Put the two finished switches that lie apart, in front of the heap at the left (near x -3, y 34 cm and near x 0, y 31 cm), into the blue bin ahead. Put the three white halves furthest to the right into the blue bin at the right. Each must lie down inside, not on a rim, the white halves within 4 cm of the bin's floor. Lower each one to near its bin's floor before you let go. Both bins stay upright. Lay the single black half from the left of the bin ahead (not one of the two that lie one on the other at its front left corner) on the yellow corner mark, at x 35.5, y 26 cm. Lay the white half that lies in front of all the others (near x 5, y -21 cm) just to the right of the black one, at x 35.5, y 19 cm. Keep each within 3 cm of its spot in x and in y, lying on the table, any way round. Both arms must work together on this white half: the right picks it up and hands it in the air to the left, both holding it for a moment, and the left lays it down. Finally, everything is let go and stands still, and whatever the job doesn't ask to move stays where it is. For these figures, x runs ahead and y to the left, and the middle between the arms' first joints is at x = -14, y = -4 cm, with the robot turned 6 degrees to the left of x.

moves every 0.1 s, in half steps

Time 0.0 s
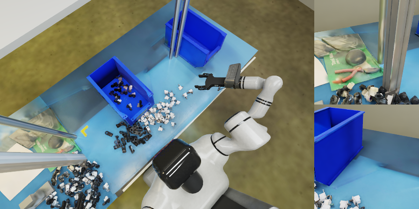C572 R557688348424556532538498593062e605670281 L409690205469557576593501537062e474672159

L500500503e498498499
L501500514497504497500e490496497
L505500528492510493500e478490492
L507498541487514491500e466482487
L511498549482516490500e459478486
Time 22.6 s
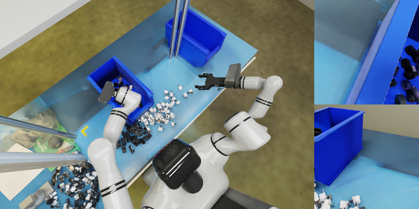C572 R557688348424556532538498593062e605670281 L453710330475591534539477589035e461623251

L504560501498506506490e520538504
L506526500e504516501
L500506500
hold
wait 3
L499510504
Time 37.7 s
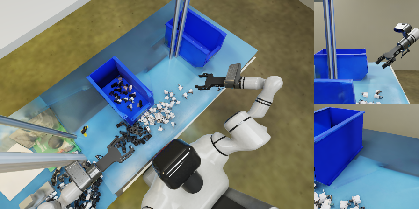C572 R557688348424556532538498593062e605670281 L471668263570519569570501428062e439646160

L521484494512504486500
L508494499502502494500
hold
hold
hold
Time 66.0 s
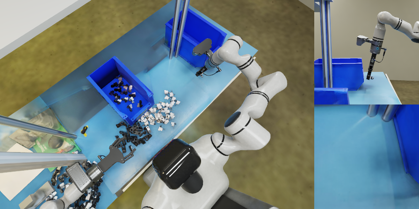C572 R566697369492596526580491560032e609637316 L473667263572514568569500427062e440649161

R563442568519502506490
R562442566520502504490
R560442568520500504490
R559442569522500505490
R560442568522500505490
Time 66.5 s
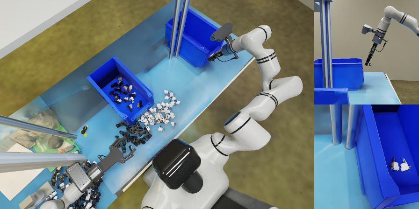C572 R581682386487589543580484558032e616631311 L473667263572514568569500427062e440649161

R559442566519500506490
R553448558517500504490
R545452555517500504490
R525474529509502502490
R508490509
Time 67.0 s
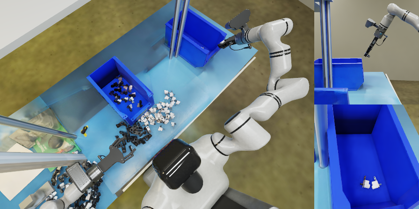C572 R591672398484583553580479556032e618628310 L473667263572514568569500427062e440649161

hold
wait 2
R501504508500500503490e497504503
R498522530500502506490e487516512
R489548556503504508490e472532523
R480576572505504510490e458544530
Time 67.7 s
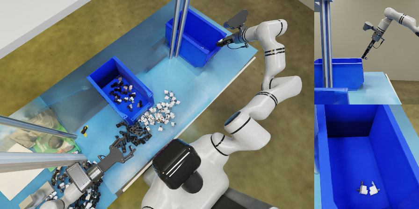C572 R591679406482582555582481554032e614632313 L473667263572514568569500427062e440649161

R476600574502504507490e446550535
R468618565e436550537
R458622551498498496490e432546534
R456616533498496490490e436538529
R459590520498494490490e446528520
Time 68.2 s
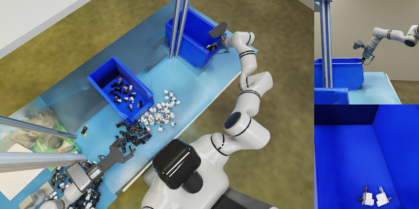C572 R584708419485583554581479554032e600642321 L473667263572514568569500427062e440649161

R472556511500494494490e465516513
R485520505e486506504
R496504502
hold
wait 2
R498510506
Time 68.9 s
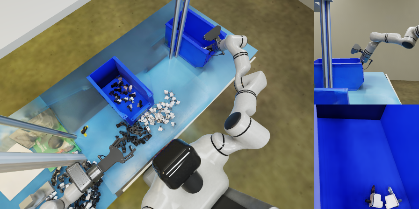C572 R582713420486583554580478556032e595644323 L473667263572514568569500427062e440649161

R497520513
R491524516
R487522518
R487518515
R489506509499500502514
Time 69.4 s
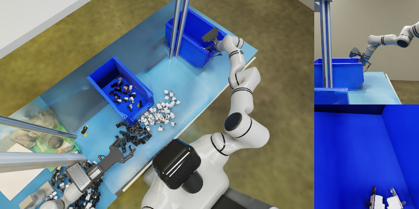C572 R581719423486583553580477556032e590643326 L473667263572514568569500427062e440649161

R493498505500500503512
R495492506502500501510
hold
hold
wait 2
R508472488
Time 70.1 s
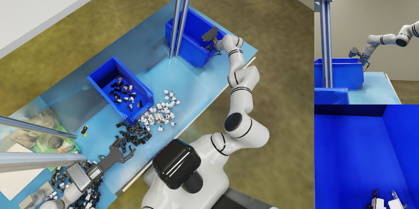C572 R580717424485583553580479556043e590642326 L473667263572514568569500427062e440649161

R515446476
R531432464
R537424458
R534414458
R532414456
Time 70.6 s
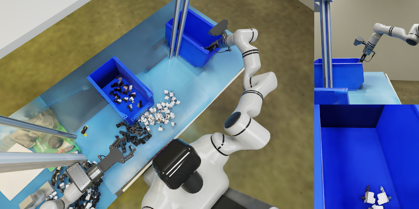C572 R585697415485583553580478556043e604640319 L473667263572514568569500427062e440649161

R531414458
R531412461
R527412457501500498518
R524412454501502498518
R513422442494494495511
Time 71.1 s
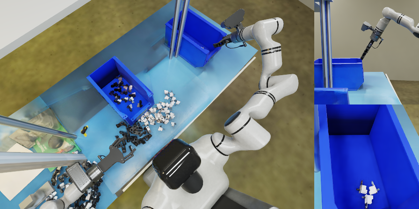C572 R590675403486584553580478556059e613630315 L473667263572514568569500427062e440649161

R502424436489488491500
R491436437488484490500
R486448440486484488500
R492472464492490493500
R495488490
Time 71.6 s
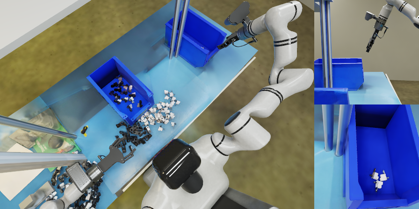C572 R588663391486589544572478566060e615619315 L473667263572514568569500427062e440649161

hold
hold
hold
R493506496497500500500e497500503
R478520489493500502500e493506508
R454538479489498504500e487516512
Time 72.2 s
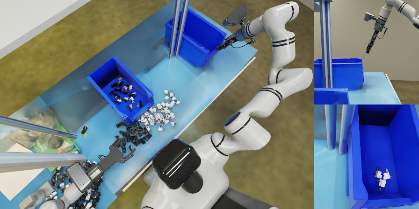C572 R586666389486590541572480567060e614620316 L473667263572514568569500427062e440649161

R431558464485496503500e481528516
R411572450479494503500e475534520
R393580434476492503500e465540525
R379584417475488502500e458546527
R372586398474484499500e450548528
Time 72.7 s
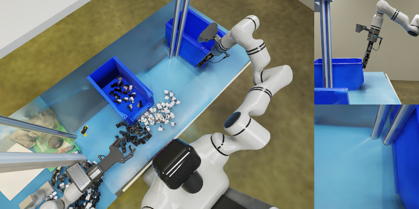C572 R561685373484596522569495573060e606630321 L473667263572514568569500427062e440649161

R370584381474482496500e441548529
R375578366474480493500e431546528
R385570351475478492500e425542525
R400558343481474489500e421540522
R423548341483470486500e416536518
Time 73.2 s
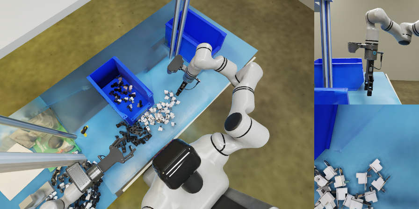C572 R535703340489599501558505582060e590640327 L473667263572514568569500427062e440649161

R443540345488468487500e413532512
R465532357493470486500e415526506
R483524369496470486500e416522502
R496518388499470486500e422516499
R509514407502472489500e430512495
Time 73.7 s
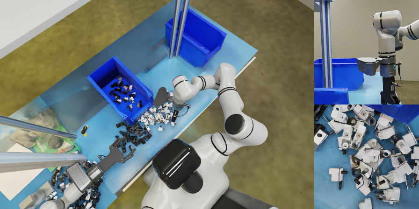C572 R529711303505600494535504594060e569646328 L473667263572514568569500427062e440649161

R513508427504474493500e441510492
R514506446504480493500e454508492
R513504464502486494500e464504493
R508502478501490498500e480502496
R504500493e493500499
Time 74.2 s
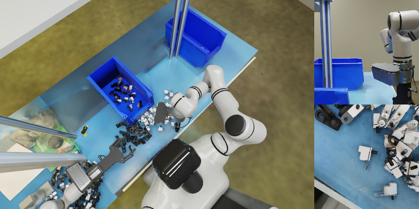C572 R531712292510599497522500597060e559648327 L473667263572514568569500427062e440649161

hold
hold
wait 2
R497510500500502503500
R493522499502504507500
R490528497502506507500e516494506
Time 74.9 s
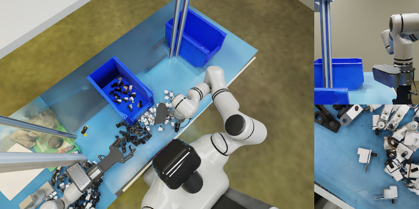C572 R531715292507600498523500597060e561649326 L473667263572514568569500427062e440649161

R487528497501508508500e516492506
R486522504502506510500
R493524502502506507500
R493528499502504504500
R491528498500504506500
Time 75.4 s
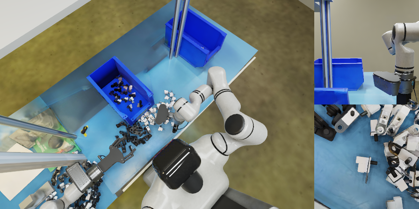C572 R528722293501600500528500596060e565650326 L473667263572514568569500427062e440649161

R491528498
R496530499
R496518499
R497506497500500500460
R498502499500500500460
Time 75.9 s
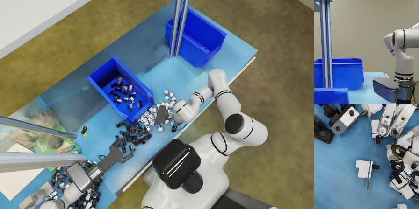C572 R527726292500600500528500596045e567652325 L473667263572514568569500427062e440649161

R498500499500500500460
R500500500500500500460
R500500500500500500460
R500500500500500500460
R497468497499500502490
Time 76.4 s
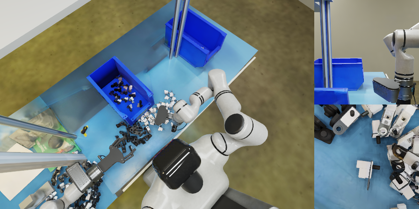C572 R527725292500600500528500596041e567652325 L473667263572514568569500427062e440649161

R493436496496502502490
R481436494484504510490
R474450488474506518490
R471454485470512516490
R467452483469512518490
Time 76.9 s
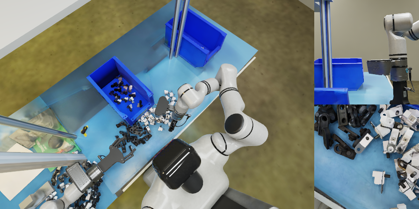C572 R520710289488597481531522592041e573647328 L473667263572514568569500427062e440649161

R460442479469510518490
R457436476469510518490
R457444479467510519490
R469460484469510518490
R473464485469510518490
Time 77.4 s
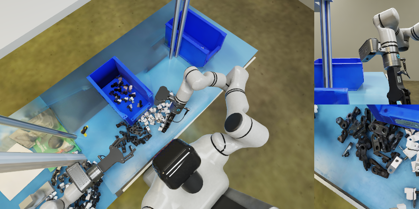C572 R511698284471587459531549581041e582647326 L473667263572514568569500427062e440649161

R472462484467510519490
R472460484466510518490
R470460482466510518490
R467456483467510519490
R466454481467510519490
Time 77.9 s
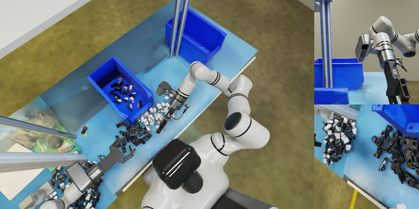C572 R503686280453563438525577559041e588655319 L473667263572514568569500427062e440649161

R463452482467510519490
R463452482466510518490
R465450483466510518490
R465450483467510519490
R465450483467510519490
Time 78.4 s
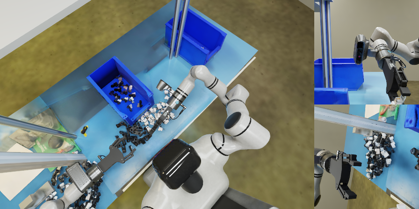C572 R494674275439534428514594532041e588664312 L473667263572514568569500427062e440649161

R463450484467510519490
R463448484466510521490
R463448484466510521490
R463450484467510519490
R465450483467508519490
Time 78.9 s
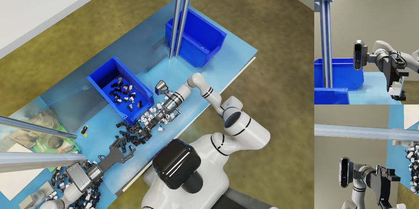C572 R485661271430502428498600504041e584673301 L473667263572514568569500427062e440649161

R469456487470508516490
R474462488474506515490
R485480493485504508490
R494494498e504500498
Re508496507
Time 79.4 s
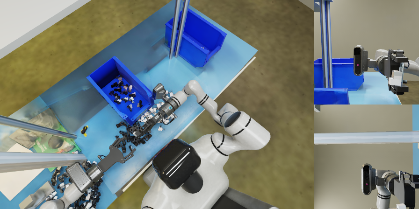C572 R481655269429486432490599490041e581677294 L473667263572514568569500427062e440649161

hold
hold
hold
L514486512
L529474525
L531470529
